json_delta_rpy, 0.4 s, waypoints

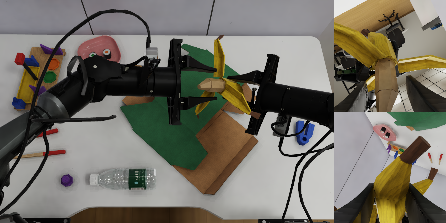R 294 -144 281, 46 74 -49, -87 26 -42, 37. L 280 -87 327, 11 -95 -28, 92 -1 39, 50. Camera -5 2 856, 39 -1 -92, 0 -100 1

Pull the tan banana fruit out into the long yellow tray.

{"right": {"grip": 0.00}, "left": {"position": {"x": 0.5, "y": -3.2, "z": 0.3}, "rotation": {"roll": -0.1, "pitch": 0.2, "yaw": 0.0}, "grip": 0.00}}
